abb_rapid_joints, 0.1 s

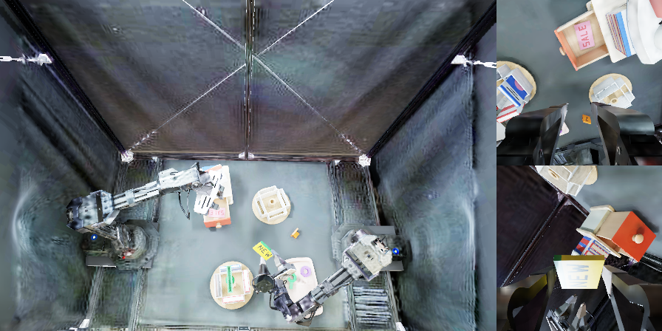R joints 38 21 15 -67 95 94, -65 -82 183, 90 34 -26, -43 70 -57, 45. L joints 20 -4 -1 -5 83 -145, 105 99 285, -1 -23 -97, 96 -29 6, 26. Camera -224 9 1256, 44 -1 -90, 1 -100 2
T_ROB_R: MoveAbsJ [38.4,20.6,14.7,-67.2,95.1,93.8], vmax, fine, tool0;
T_ROB_R: g_MoveTo 45.1;
T_ROB_L: MoveAbsJ [19.7,-4.3,-1.4,-5.1,82.9,-144.6], vmax, fine, tool0;
T_ROB_L: g_MoveTo 26.4;

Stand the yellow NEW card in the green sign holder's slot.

T_ROB_R: MoveAbsJ [33.8,20.5,16.9,-75.5,93.0,89.4], vmax, fine, tool0;
T_ROB_R: g_MoveTo 0.0;
T_ROB_L: MoveAbsJ [20.9,-1.7,-7.9,-10.7,86.3,-148.9], vmax, fine, tool0;
T_ROB_L: g_MoveTo 27.6;
